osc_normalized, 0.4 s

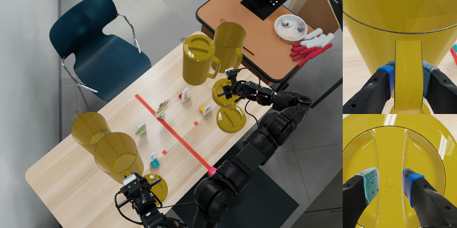R 274 -316 140, 45 -14 -88, -37 -93 -5, 20. L 249 290 387, 87 -20 -45, -21 -98 3, 17. Camera 24 312 1415, 26 -26 -93, -71 -71 0

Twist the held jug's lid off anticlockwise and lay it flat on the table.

[-0.115, -0.153, -0.063, -0.012, 0.007, -0.052, 1.00, 0.075, 0.266, -0.117, 0.008, -0.002, 0.198, 1.00]
